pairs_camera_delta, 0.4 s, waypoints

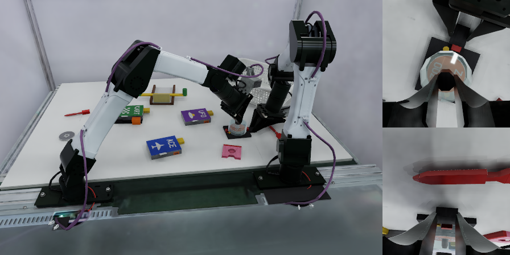R 242 3 1058, -22 83 52, 17 55 -81, 24. L 175 -35 1021, 60 39 70, 51 49 -71, 22. Camera 607, 0 -83 -56

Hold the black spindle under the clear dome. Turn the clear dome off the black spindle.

R: position x=+1 y=+0 z=-1 rotation rx=-0.2 ry=-0.3 rz=-0.2 grip=-24 | L: position x=-6 y=+1 z=+1 rotation rx=-0.2 ry=-17.6 rz=-12.7 grip=-21
